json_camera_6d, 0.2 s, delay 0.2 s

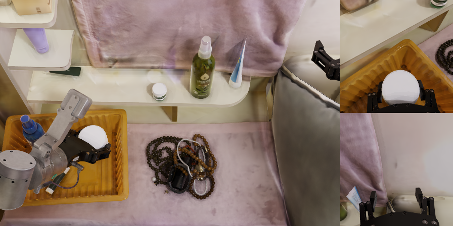R 291 -110 711, -11 -71 69, 99 -10 5, 71. L -170 63 928, 35 -19 92, 86 44 -24, 62. Camera 894, 0 -49 -87
{"right": {"position": [0.291, -0.110, 0.711], "rotation": [-0.033, -0.695, -0.718, 0.994, -0.100, 0.051], "gripper": 0.071}, "left": {"position": [-0.170, 0.063, 0.928], "rotation": [0.358, -0.876, -0.324, 0.864, 0.442, -0.240], "gripper": 0.062}}

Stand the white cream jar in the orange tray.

{"right": {"position": [0.291, -0.110, 0.711], "rotation": [-0.033, -0.695, -0.718, 0.994, -0.100, 0.051], "gripper": 0.071}, "left": {"position": [-0.169, 0.069, 0.936], "rotation": [0.357, -0.878, -0.319, 0.864, 0.440, -0.244], "gripper": 0.021}}
